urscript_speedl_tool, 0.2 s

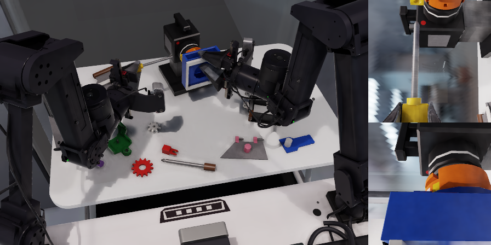R 44 555 671, -84 -1 54, 1 100 3, 27. L -113 558 644, 31 -1 95, 3 100 1, 26. Camera 698, 0 76 65, 100 0 0

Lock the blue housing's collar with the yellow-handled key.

speedl(in_tool([0.002, 0.004, 0.009, 0.00, 0.00, 0.00]), a=5) # right
rq_move(210) # right
speedl(in_tool([0.000, 0.000, 0.000, 0.00, 0.00, 0.00]), a=5) # left
rq_move(213) # left
